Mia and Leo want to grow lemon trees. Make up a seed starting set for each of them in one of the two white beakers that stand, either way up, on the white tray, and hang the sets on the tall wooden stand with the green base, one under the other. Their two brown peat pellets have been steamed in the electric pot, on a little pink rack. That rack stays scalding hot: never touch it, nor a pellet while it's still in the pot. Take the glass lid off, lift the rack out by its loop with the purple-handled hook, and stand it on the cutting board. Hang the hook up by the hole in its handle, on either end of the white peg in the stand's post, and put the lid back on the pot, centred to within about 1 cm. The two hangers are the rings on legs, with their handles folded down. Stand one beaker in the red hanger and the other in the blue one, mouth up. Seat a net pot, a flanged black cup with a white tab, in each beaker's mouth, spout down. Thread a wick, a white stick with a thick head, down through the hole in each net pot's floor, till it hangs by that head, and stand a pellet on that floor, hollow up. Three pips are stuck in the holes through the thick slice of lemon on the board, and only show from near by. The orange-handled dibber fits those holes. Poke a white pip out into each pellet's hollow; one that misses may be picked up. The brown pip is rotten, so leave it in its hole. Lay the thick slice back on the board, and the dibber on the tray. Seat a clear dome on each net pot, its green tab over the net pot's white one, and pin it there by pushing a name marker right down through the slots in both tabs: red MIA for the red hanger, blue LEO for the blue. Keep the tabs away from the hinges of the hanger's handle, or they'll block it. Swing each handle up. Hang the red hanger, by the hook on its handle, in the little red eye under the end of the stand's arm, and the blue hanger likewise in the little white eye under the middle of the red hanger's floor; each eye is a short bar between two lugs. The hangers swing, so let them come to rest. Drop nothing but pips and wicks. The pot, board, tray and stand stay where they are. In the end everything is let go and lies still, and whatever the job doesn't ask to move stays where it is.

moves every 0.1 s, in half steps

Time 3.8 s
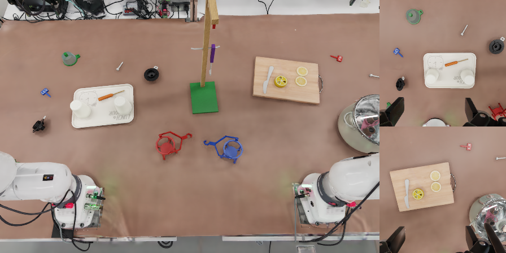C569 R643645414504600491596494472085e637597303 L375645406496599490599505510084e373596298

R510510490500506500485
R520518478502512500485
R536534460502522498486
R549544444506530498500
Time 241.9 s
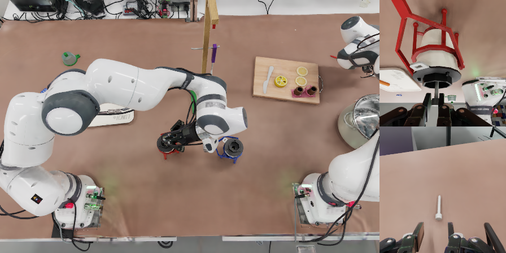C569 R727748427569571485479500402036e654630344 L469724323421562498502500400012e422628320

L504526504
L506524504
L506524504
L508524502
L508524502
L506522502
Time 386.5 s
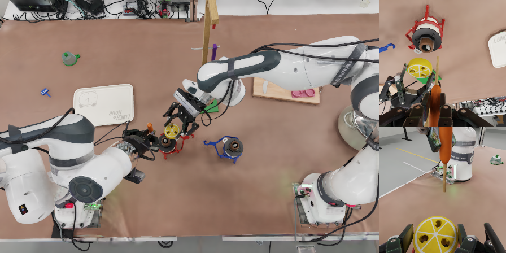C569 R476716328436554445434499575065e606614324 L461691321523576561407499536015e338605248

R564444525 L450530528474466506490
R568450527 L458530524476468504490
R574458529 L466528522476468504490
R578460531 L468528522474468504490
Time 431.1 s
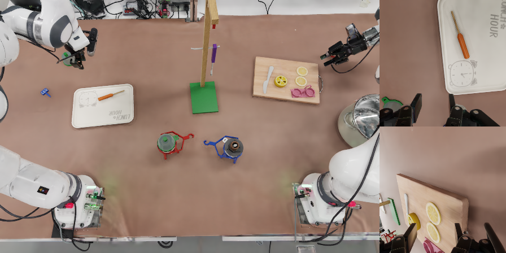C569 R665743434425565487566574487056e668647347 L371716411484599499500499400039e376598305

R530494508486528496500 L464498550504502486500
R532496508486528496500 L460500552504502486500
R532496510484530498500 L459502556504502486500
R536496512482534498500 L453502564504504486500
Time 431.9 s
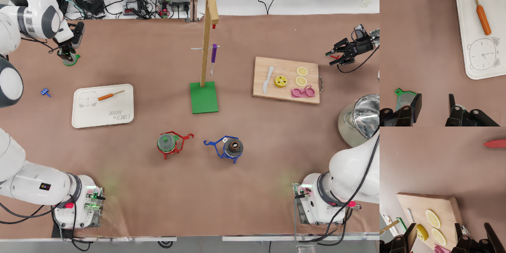C569 R672742436424565495562568460056e670647346 L355721426488599499492498400039e375605318

R532504512486526498500 L461502556504500486500
R534506512486528500500 L457506556504502486500e472528542
R536506514484530500500 L457508558502502486500e470532544
R540506514482534500500 L453508566502504484500
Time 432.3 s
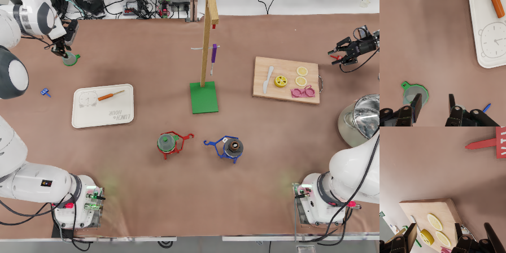C569 R675742438424565498556564448056e671647346 L345725433490599500488499401039e372610325

R534506512486528500500 L468502552502502486500
R536506512484528500500 L467506554502502486500
R536506514482530500500 L469510556502502484500
R540506516480534500500 L461514562502504484500
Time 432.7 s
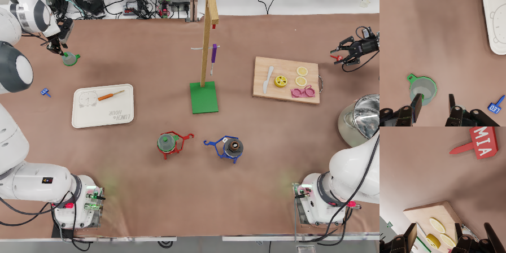C569 R677742439424565501551560438056e672648346 L338728439491600500485499401039e369616332

R536508512486528500500 L472506550502500484500
R540508514482532502500 L468512552502500484500
R546506516478538502500 L469516554502502484500
R542506514480534502500 L478508546502502484500
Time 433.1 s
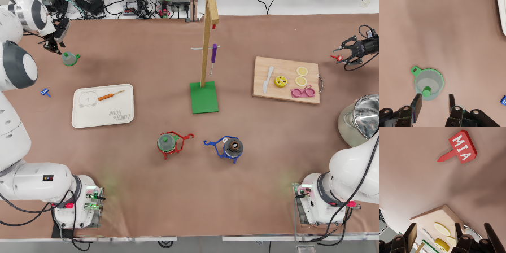C569 R682742441424565506539553425056e673649345 L330735446493600499481498402039e365624339

R548506516478536502500 L480508544504500484500
R550506518476542504500 L484504542504500484500
R556506521472548506500 L494494532504498486500
R560508521470550508500 L504482524504496486500
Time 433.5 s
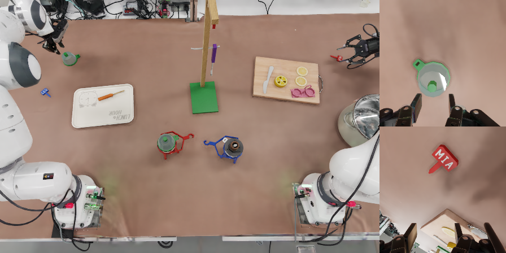C569 R687742443424564512523543413056e675651345 L325740450494600499478497402039e363630343

R562508519468550508500 L512474518504496486500
R562508521468550508500 L516468512504496486500
R562508521468550510500 L514468510504494486500
R562508523468550510500 L512470508504494488500
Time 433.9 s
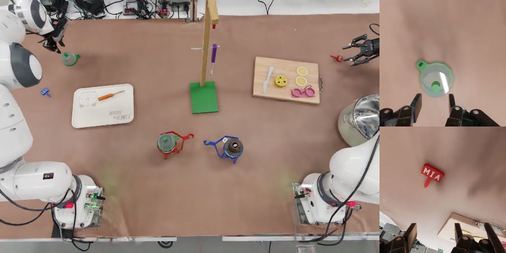C569 R693742445425563518501528404056e677653345 L326739452497600499479498402039e362632344

R562508521468550512500 L508474504504496490500
R560508521472548512500 L506480500502498494500
R552508516478538508500 L506486496
R546508514482532508500 L506490494
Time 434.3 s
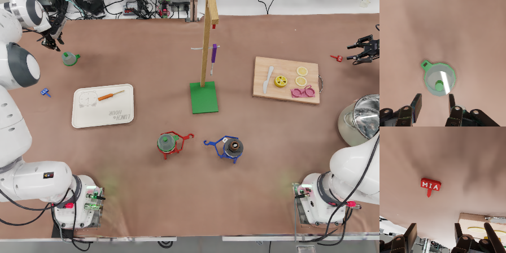C569 R699742447425562524481515403056e680656344 L327737453500600500480500402039e361632344

R542506512484530506500 L506494494
R540506512484528506500 L504498494
R540506510486526506500 L502500494
R540504510486526506500 L500502492
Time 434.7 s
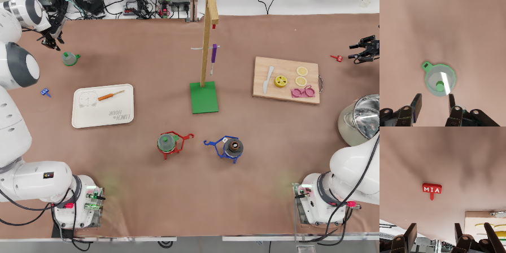C569 R701742449426562527471506405056e681658344 L327736453500600500480500402039e361631343

R542506510486526506500 L500502492
R538506508488522504500 L500502494
R532506506492518502500 L500500496
R528506504496514502500
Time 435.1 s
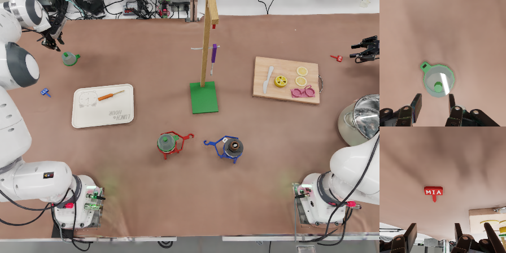C569 R704742450427562529464501407056e682659343 L327736452500600500480500402039e361631343

R524506502498510500500
R524506502498510500500
R524506502498510500500
R520504500498508500500
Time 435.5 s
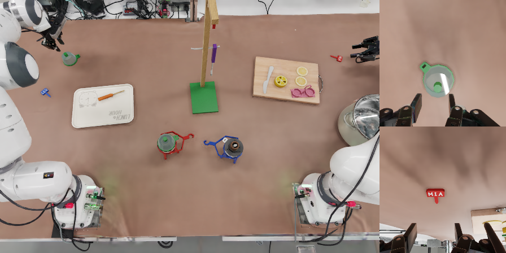C569 R705743450428562530461500408056e682659343 L327736452501600500480500402039e361630343

R514502500
R506502500
L496502502
R496500504 L496502502
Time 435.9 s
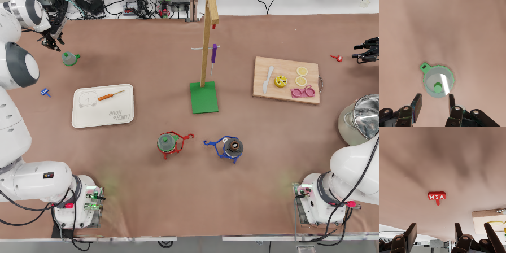C569 R707743449428562531460500408056e683659343 L328736452501600500480500402039e361630343

R496500504 L496502502
R496500502 L496502502
R496500502
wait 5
L498514500
L498528500
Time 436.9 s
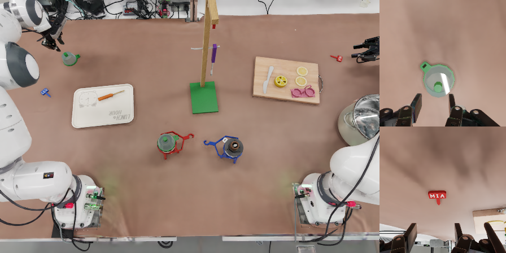C569 R707743450428562532460500408056e682660343 L327737452500600500480500402039e361631343

L498544500
L498554500
L498546504
L500542506
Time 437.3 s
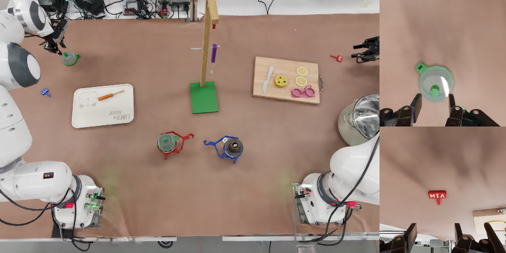C569 R706743450428562532460500408056e682660343 L327742451500600500480500402039e361632344

L500536508
L502526508
L502526508
L502526508
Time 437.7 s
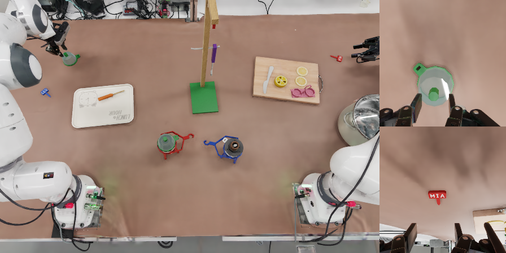C569 R706743450428562532460500408056e682660343 L327746451499600500480500402039e361633345

L502528508
L502530508
L504530510
L504530510
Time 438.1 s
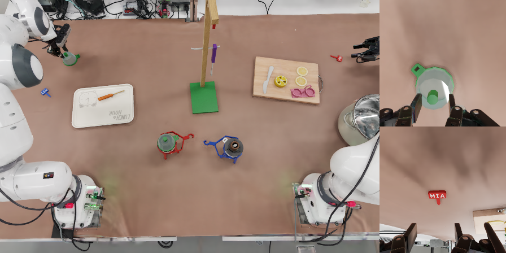C569 R706743450428562532460500408056e682660343 L326749451499600500480499402039e361634345

L504524510
L504518510
L504514510
L504510510
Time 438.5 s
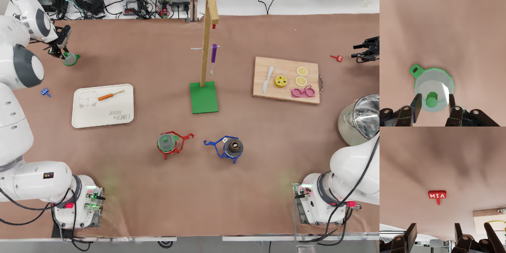C569 R706743450428562532460500408056e682660343 L326750451499600500480499402039e361635346

L504508510
L504506510
L504504510
L500500510
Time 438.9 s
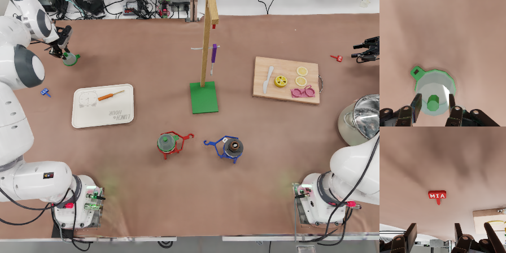C569 R707743450428562532460500408056e682660343 L327751451499600500480500402039e361636346

L498500508
L498500504
hold
hold
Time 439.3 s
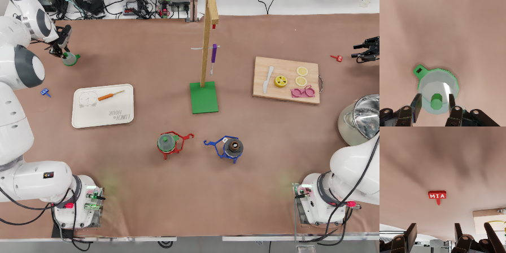C569 R707743450428562532460500408056e682660343 L327752452500600501480501402039e360637347

L502498496
L502498496
L502498496
L502498496
L502498496
L502498496
L500498496
hold
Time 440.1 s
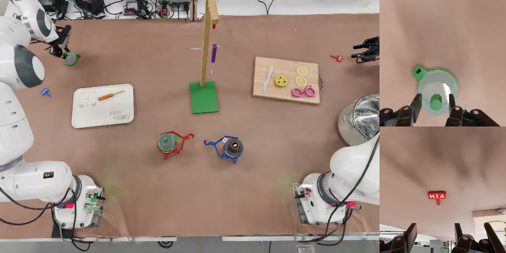C569 R707743450428562531460500408056e682660343 L327752452500600500480500402039e360637347

hold
hold
L500498498500500500460
L500498498500500500460
L500498498500500500460
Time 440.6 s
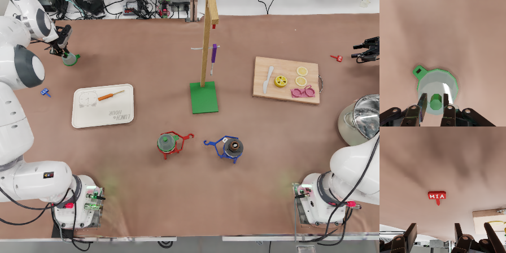C569 R707743450428562531460500408056e682660343 L327751452500600500480500402020e360637347

L500500498500500500476
L500500498500500500484
L500500498500498500484
L500500498500500500484
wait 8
L500484498
L500466498
L510440492500496500490
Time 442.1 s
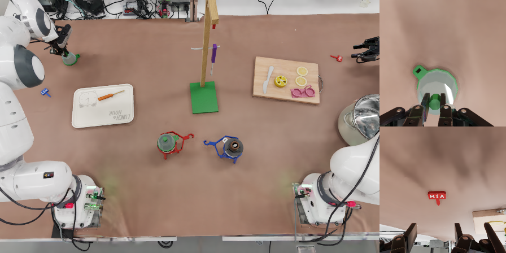C569 R707743450428562531460500408056e682660343 L327750452500600500480500402016e361636346

L520416484500494500490
L548402466500484500490
L577398447500476500490
L589412435498472502490
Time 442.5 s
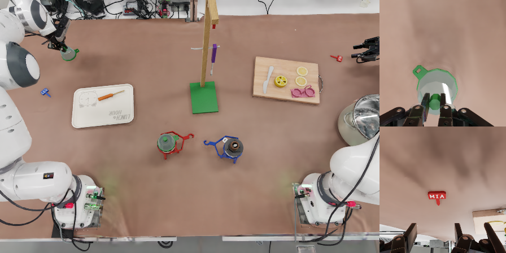C569 R707743450428562531460500408056e682660343 L333738450501600501485501401016e363628342

L591426427498472502490
L581440427498472504490
L555458441498478504490
L551464444500478504490
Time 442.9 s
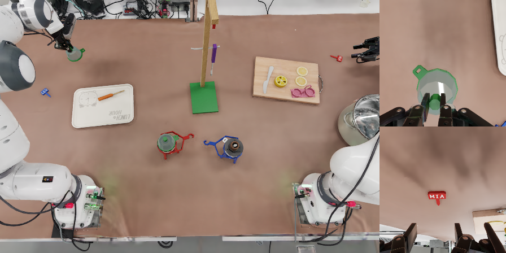C569 R707743450428562531460500408056e682660343 L345730443502600500494500400016e369618334

L551464446500476506490
L561462447502474506490
L548466456502480508490
L552464457504480508490
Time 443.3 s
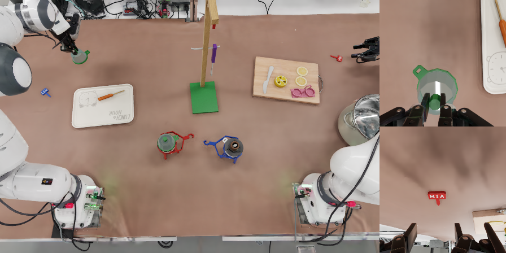C569 R707743450428562531460500408056e682660343 L356726435504600499504498400016e372612328

L552464455504478508490
L556464451504476510490
L542470458504482510490
L544468456504482510490
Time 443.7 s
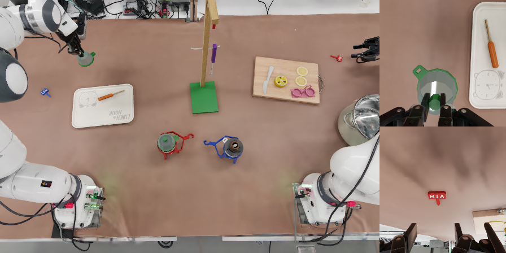C569 R707743450428562531460500408056e682660343 L365722430505600498512498401016e374608322

L548470456506480510490
L554468453506476512490
L544472460506482512490
L548470458506482510490
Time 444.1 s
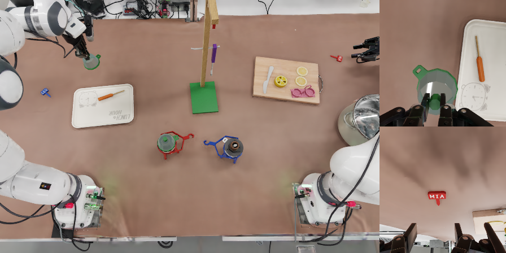C569 R707743450428562531460500408056e682660343 L376719422504600498522497402016e376603315

L550470458506480510490
L558470455506478510490
L546474464506482510490
L550474462506482510490
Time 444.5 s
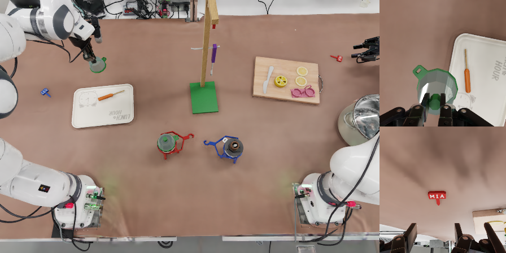C569 R707743450428562531460500408056e682660343 L385717416504600497530496405016e377600309

L554474461506480510490
L562474457508478510490
L548476464508482508490
L550474462508482508490
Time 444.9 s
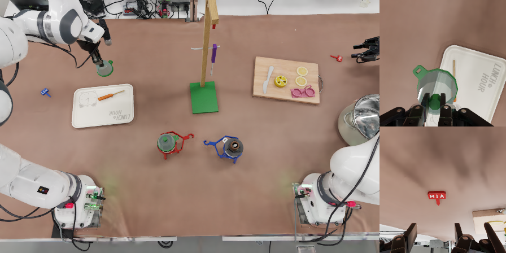C569 R707743450428562531460500408056e682659343 L396715410503600497538496408016e378598304

L552474462508480508490
L560474459508478508490
L550476466508482510490
L552476464508482510490
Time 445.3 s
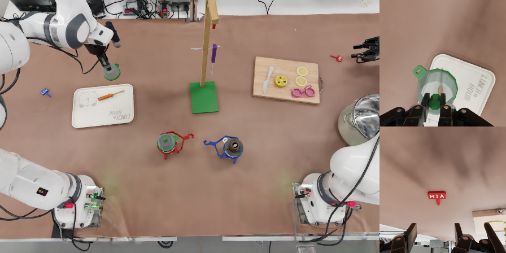C569 R707743450428562531460500408056e682659343 L405713403503600497546496411016e378597300

L554476463508480508490
L562476457508478508490
L548478466508482508490
L550478464508482508490
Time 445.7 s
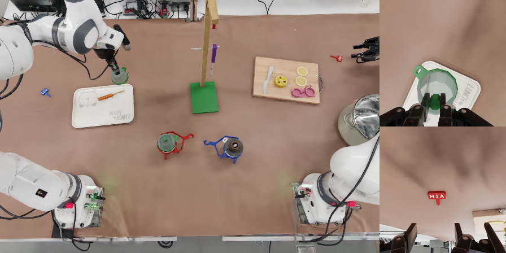C569 R707743450428562531460500408056e682659343 L416711397503600497553496415016e379596296

L552478464508480508490
L560476459508478508490
L548478466508482508490
L552478464508482508490
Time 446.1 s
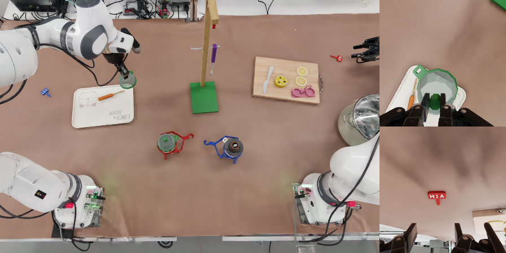C569 R707743450428562531460500408056e682659343 L426710391503600497560496420016e380595293

L554478463506480508490
L562478459506478508490
L548480466506482508490
L550480464506480508490
